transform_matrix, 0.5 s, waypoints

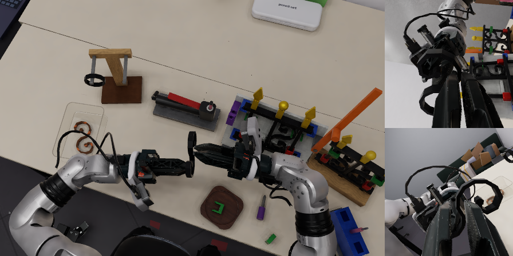R 274 18 256, -10 99 6, 80 11 -59, 14. L 244 36 222, 26 -95 16, -4 -18 -98, 4. Camera 75 -34 922, 34 12 -93, 32 -95 0
right matrix: 0.589 0.803 -0.096 0.274 0.012 0.110 0.994 0.018 0.808 -0.586 0.055 0.256; gripper: 0.014
left matrix: -0.965 -0.040 0.259 0.244 -0.249 -0.177 -0.952 0.036 0.084 -0.983 0.161 0.222; gripper: 0.004

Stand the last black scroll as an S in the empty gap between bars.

right matrix: 0.590 0.802 -0.096 0.273 0.013 0.110 0.994 0.026 0.807 -0.588 0.054 0.256; gripper: 0.013
left matrix: -0.965 -0.039 0.260 0.244 -0.249 -0.177 -0.952 0.036 0.083 -0.983 0.162 0.222; gripper: 0.000
